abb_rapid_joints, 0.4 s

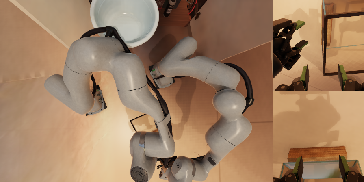R joints 27 -56 117 -96 40 106 -51, -544 -49 89, 29 3 -96, -8 100 1, 66. L joints 122 -52 81 -134 81 115 64, -452 -27 220, -17 -35 -92, 97 11 -23, 55. Camera -109 41 962, 1 -10 -100, -35 -93 9
T_ROB_R: MoveAbsJ [27.1,-56.4,116.7,-95.8,40.4,105.7,-50.9], vmax, fine, tool0;
T_ROB_R: g_MoveTo 65.8;
T_ROB_L: MoveAbsJ [122.4,-51.6,81.4,-133.6,80.6,115.2,64.4], vmax, fine, tool0;
T_ROB_L: g_MoveTo 54.7;

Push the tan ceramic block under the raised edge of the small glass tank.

T_ROB_L: MoveAbsJ [123.1,-51.7,81.0,-134.1,80.2,115.2,65.3], vmax, fine, tool0;
T_ROB_L: g_MoveTo 53.9;
